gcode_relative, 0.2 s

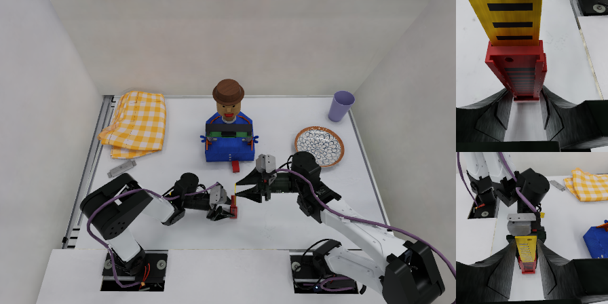R 180 -32 220, 2 100 -9, 100 -2 1, 30. L 179 -11 47, -2 -96 -27, -100 2 -1, 40. Camera -139 -17 935, 53 2 -85, 1 -100 -2

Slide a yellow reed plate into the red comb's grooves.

T1 G91 G1 X0.2 Y0.1 Z-13.8 A0.3 B-0.3 C0.0 S0.0
T2 G91 G1 X0.0 Y0.0 Z0.0 A0.0 B0.0 C0.0 S0.0
